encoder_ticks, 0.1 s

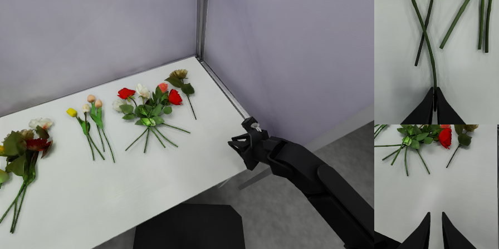R joints 5 32 25 -113 -27 14 43, 433 -116 131, 53 56 -64, 72 -69 0, 16. L joints -60 -35 35 75 49 -25 -22, 92 594 20, 40 11 -91, 31 -95 2, 4. Torso joints 32. Base. Camera 220 26 607, 50 1 -87, 3 -100 1
2105,2414,2335,763,1737,2204,2533,16,1370,1650,2441,2905,2608,1763,1797,4,32,0,0,2048

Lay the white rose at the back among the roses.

2105,2414,2335,763,1737,2204,2533,16,1371,1649,2432,2870,2590,1736,1842,0,32,0,0,2048
